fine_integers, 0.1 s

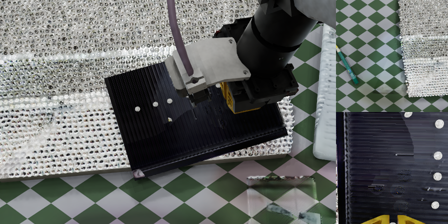R 292 -64 70, -14 26 -96, 94 34 -4, 4. L 267 279 318, 46 2 -89, 2 -100 -1, 94. Camera 8 5 718, 38 1 -93, 0 -100 -1
29228,-6403,6962,-16588,-23441,-1905,443,26658,27853,31801,-30410,-332,-7369,9400

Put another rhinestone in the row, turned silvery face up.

30757,-6572,8035,-15206,-21833,-4001,146,26662,27849,31811,-30410,-331,-7371,9400
